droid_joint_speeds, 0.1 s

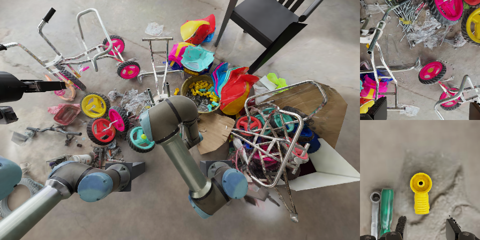R joints 122 -21 131 -201 -91 31, 236 -6 155, 0 0 -100, -2 100 0, 45. L joints 73 -128 113 -104 -81 -14, 372 372 889, 50 1 -87, 0 100 2, 88. Camera 147 -62 1290, 23 -1 -97, -2 -100 1

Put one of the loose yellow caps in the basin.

[0.00, 0.04, -0.03, -0.01, 0.00, 0.00, 0.48, 0.00, 0.00, 0.00, 0.00, 0.00, 0.00, 0.00]
